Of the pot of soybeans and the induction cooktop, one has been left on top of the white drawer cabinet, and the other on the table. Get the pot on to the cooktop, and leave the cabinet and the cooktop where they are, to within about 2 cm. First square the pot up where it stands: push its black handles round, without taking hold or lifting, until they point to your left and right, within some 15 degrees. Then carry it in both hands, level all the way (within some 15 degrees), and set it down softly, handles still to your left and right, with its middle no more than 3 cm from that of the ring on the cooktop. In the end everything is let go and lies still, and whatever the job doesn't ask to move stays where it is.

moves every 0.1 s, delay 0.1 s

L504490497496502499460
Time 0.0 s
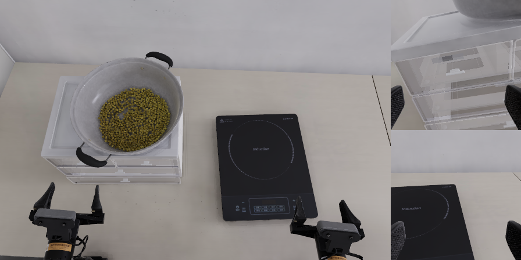C564 R577687297509525596600499491100 L423683304498520598598519499099

L508480495492504498460
L515467489488509497460
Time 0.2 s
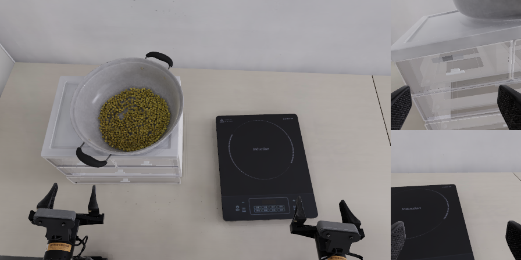C564 R577687297509525596600499491100 L424682303498522598598519498075

L521461486486513496460
L523460484485516495460
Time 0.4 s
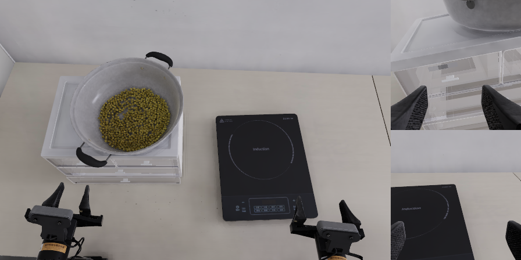C564 R577687297509525596600499491100 L427676301504528596598517491044

L522460483486516495464
L523460487485515494480
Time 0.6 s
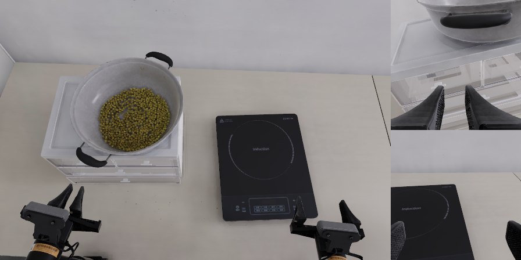C564 R577687297509525596600499491100 L431669298515535593597514479011

L524461490483513494500
L528465498481511495500
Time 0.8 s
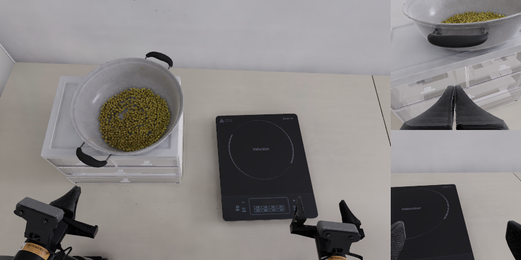C564 R577687297509525596600499491100 L434662296524542588595510470000

L531469503480510497500
L529479507483507498500
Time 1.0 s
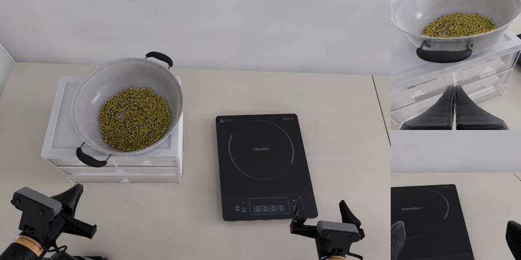C564 R577687297509525596600499491100 L438655296529550582593505463000

L524487508486505498500
L519492507490504499500
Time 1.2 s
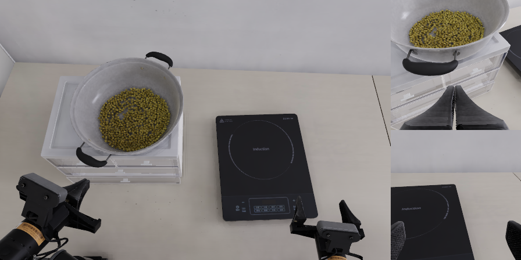C564 R577687297509525596600499491100 L443652297533557575592501460000

L515494506492503500500
L511496503495502500500
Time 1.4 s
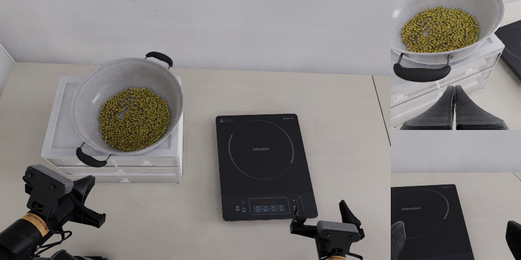C564 R577687297509525596600499491100 L445651298534561572591499458000

L509498503495501500500
L507498505496500500500
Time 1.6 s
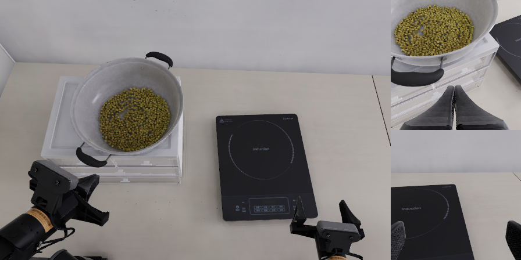C564 R577687297509525596600499491100 L448650299535563569590498456000

L506498507496500501500
L506498507496500501500
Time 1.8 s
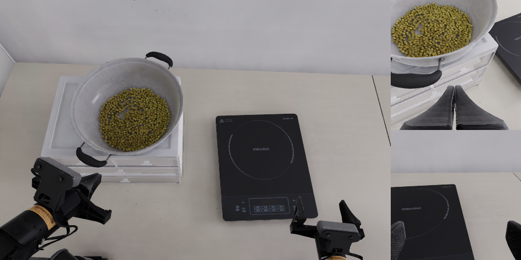C564 R577687297509525596600499491100 L448650299535565568590497456000

L507498507496500501500
L506499504497500500500
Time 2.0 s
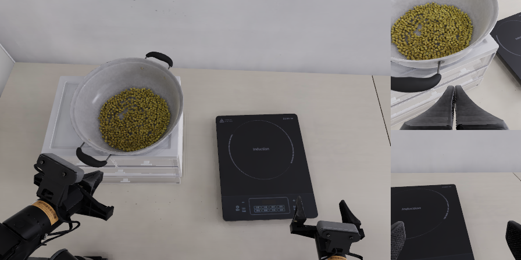C564 R577687297509525596600499491100 L449650301534566567590497457000

L504499502
L502498501
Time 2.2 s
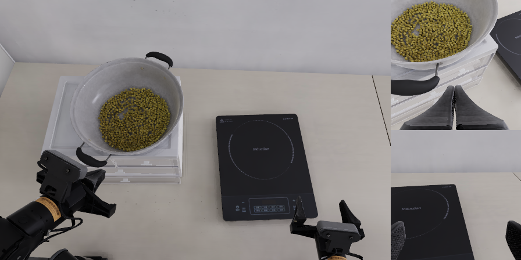C564 R577687297509525596600499491100 L450650301534567566590497456000

L501498501
L501498501
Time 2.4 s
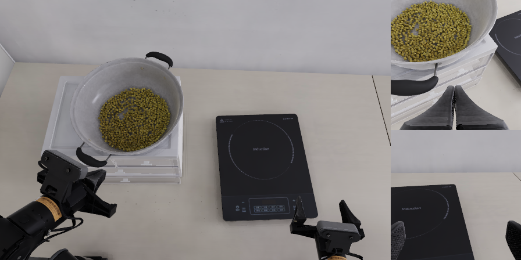C564 R577687297509525596600499491100 L450650301534567566590497456000

L501498501
hold
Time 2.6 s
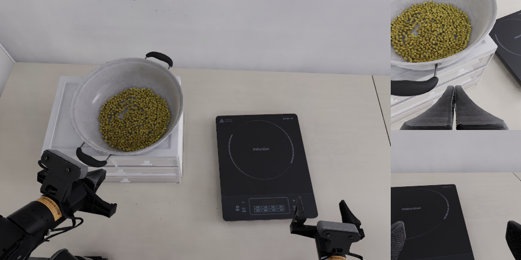C564 R577687297509525596600499491100 L450650301534567566590497456000

hold
hold
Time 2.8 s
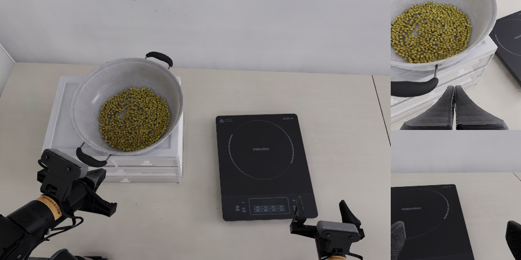C564 R577687297509525596600499491100 L450650301534567566590497457000

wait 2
L504512508496498500500
L507525517493496500500
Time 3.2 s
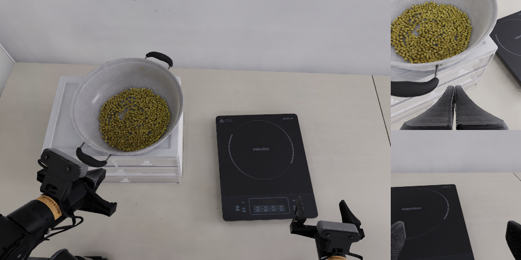C564 R577687297509525596600499491100 L450650302534568565590497457000

L507523516494496500500
L507525516495498500500
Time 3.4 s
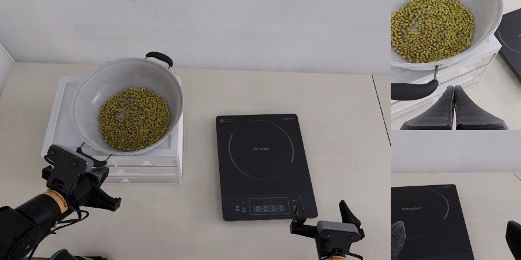C564 R577687297509525596600499491100 L451653304532571563591496459000

L508524516495499500500
L504521514496500501500
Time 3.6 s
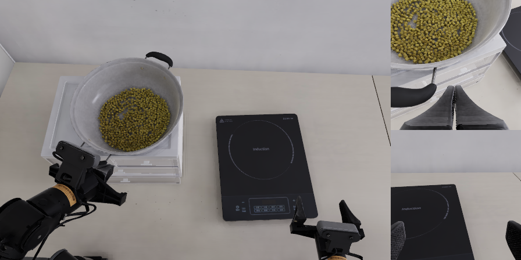C564 R577687297509525596600499491100 L453657306530573561592495461000

L501517512497501501500
R498493506496500502460 L487510511499499501500
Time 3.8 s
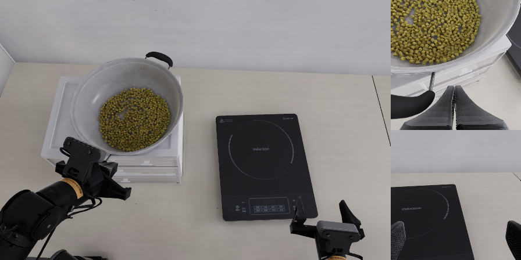C564 R577687297509525596600499491100 L453660309530575559592494461000

R495486512492499505460 L475507512500497501500
R490476521489498508460 L470505512500495501500
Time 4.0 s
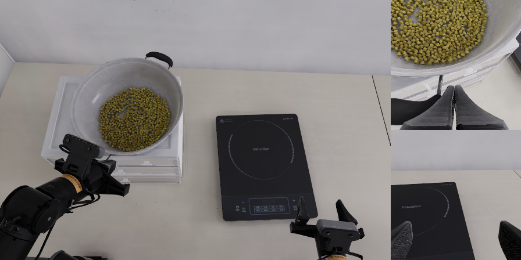C564 R577687298508529595600500491076 L451661311528576559593494463000

R486470527489496509466 L470506512500495502500
R486473525492496507480 L476506509499496502500
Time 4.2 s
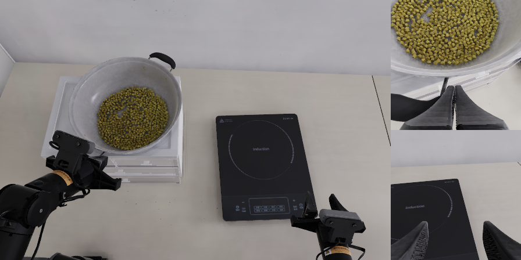C564 R576684301506536593600505492046 L446661313526575561594494467000

R482477525492496507493 L476507511498496502500
R479480526490495508500 L473506513498495502500
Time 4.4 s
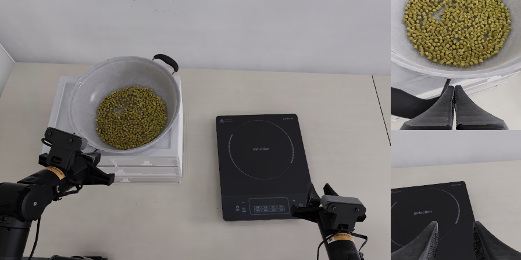C564 R574679306502540592600508495033 L441661315524575561595495470000

R477480527490496508500 L472505515499495501500
R475480527491495506500 L471503518499494501500
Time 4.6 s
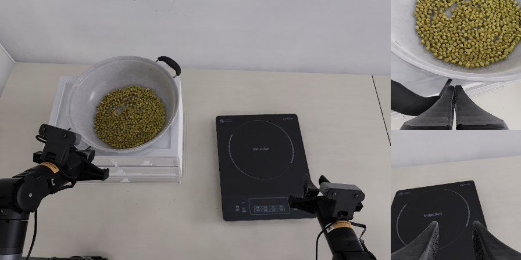C564 R570676310496545589599514497033 L437663318521577561596495473000

R472480526491495505500 L471501521500494501500
R472482525491495504500 L472500522500494501500
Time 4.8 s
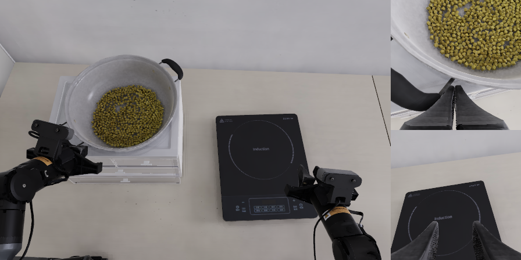C564 R566672315492550586598518499033 L432663321519577561597495477000

R470482523492496504500 L473499522501493502500
R468483522492496504500 L473498523501493502500
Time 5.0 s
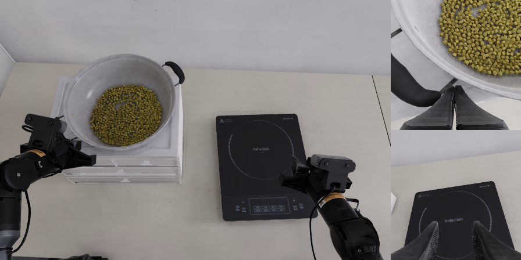C564 R561669319488554583598521501033 L428664324516578560598495480000

R468484520493496504500 L473499523501493502500
R467485519493496503500 L474498523501492502500
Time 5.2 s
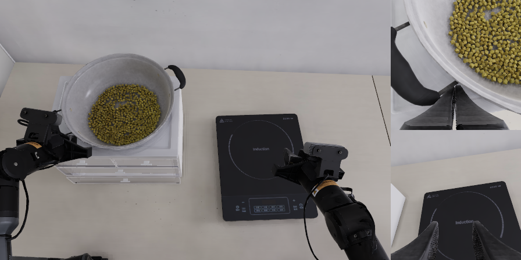C564 R556666323484557581597524502033 L424665328514579560599495484000

R465485518493496502500 L476498523501492502500
R465486517494497502500 L477498523501492502500
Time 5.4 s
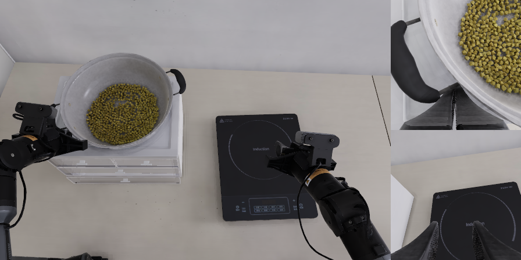C564 R550664326481560578597526504033 L421665332512580559599495487000

R465487516494498501500 L480498522502492502500
R464486515495499501500 L482497521502493502500
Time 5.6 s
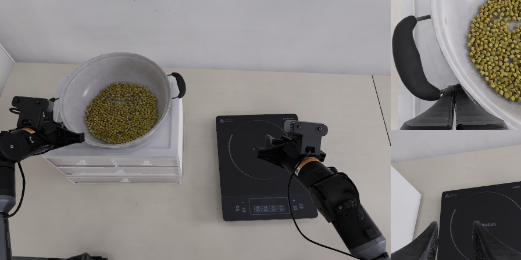C564 R544662329478563575596527505033 L418665335509580559599496491000

R465487515496499501500 L484497520501493502500
R464487514497499501500 L487497518501494502500
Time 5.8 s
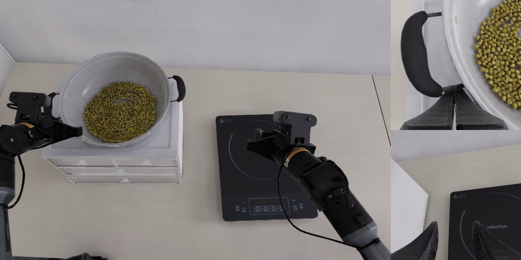C564 R538660332477565572596529505033 L416665338506580559600496495000

R462488514497500501500 L489497517502495501500
R463488513497500500500 L491496516502495501500
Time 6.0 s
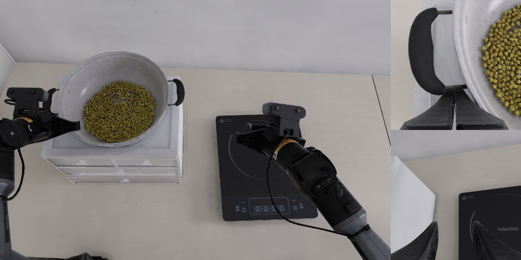C564 R532658335476566571595530505033 L413665341504581559600496498000

R462489512497501501500 L495488504502497501500
R462490512 L498480493503498501500
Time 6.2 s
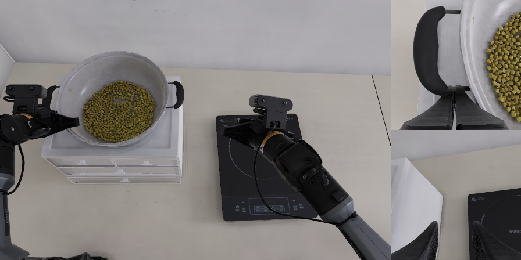C564 R525657337475567570595531504033 L412665343503581559600496500000

R463491511 L500476485
R462492511499502501500 L497475491504500499500
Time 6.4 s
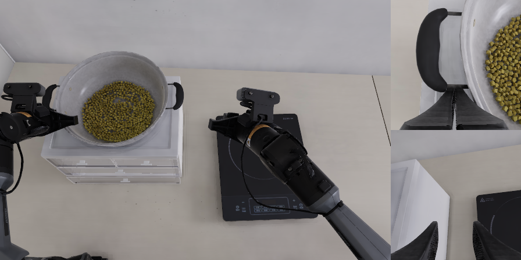C564 R519655339475568569595532504033 L412663342502581559600497501000

R461492511 L492478498505500496500
R463492511 L491481503505500494500
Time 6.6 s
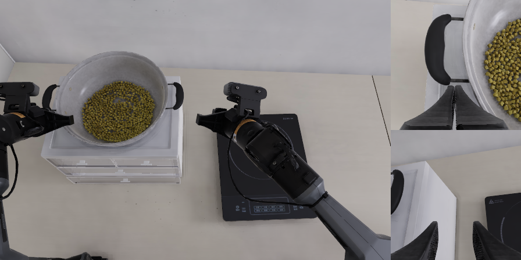C564 R512654341474568568595532503033 L411659341502579561600496502000

R467494510500502501500 L493486507505501493532
R472495509 L494490508504501494532
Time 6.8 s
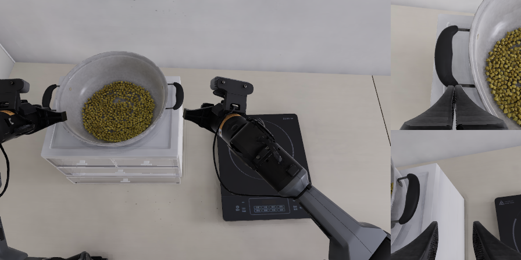C564 R506653343474569568594533502033 L409656342505577563600492503005

R477496507 L496493507504501495522
R481496506501502500500 L496494506504501496500
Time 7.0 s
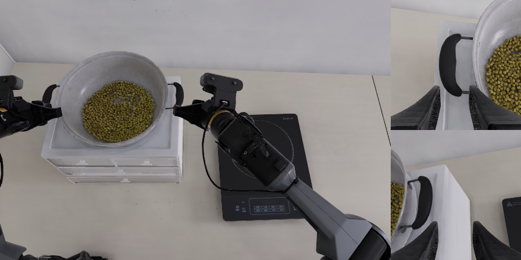C564 R501653345474569568594534501033 L408655343508576565599488502029

R488497504 L498496504503501497500
R490497504 L499496503502501498500
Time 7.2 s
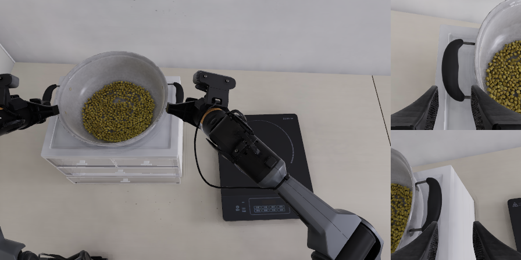C564 R498652346474569568594534501033 L407654344509575566599486502031

R492498504 L499497503502501498500
R491497504502501500500 L499497503502501498500
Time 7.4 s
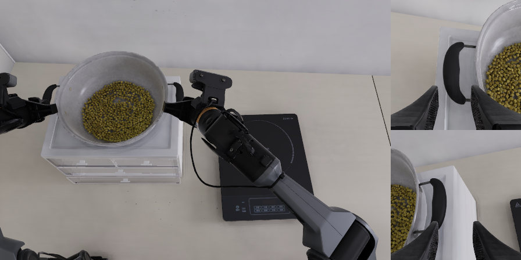C564 R496652346475569568594535500033 L406654345510574567599484502031

R492498504 L499497503502501498500
R492497504 L499497503502501498500
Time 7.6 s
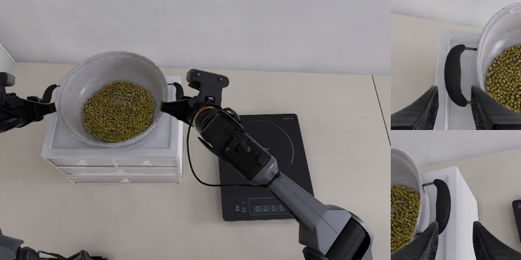C564 R495652347475568569594534500033 L406653345511573567599483502031

R492497504 L499497502502501498500
R494497503501501500500 L500498502
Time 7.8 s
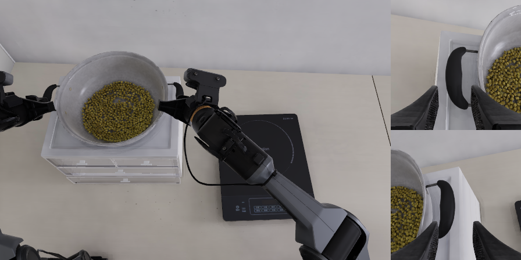C564 R493652347475568569594535500033 L405653346512572568598482502031

R497498501 L501498501
R499498501 L502498500
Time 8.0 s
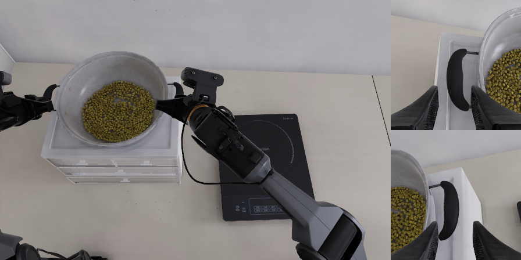C564 R492652348475568569594535500033 L405653346513572568598481502031

R500498501 L502498500
R500498501 L502499499
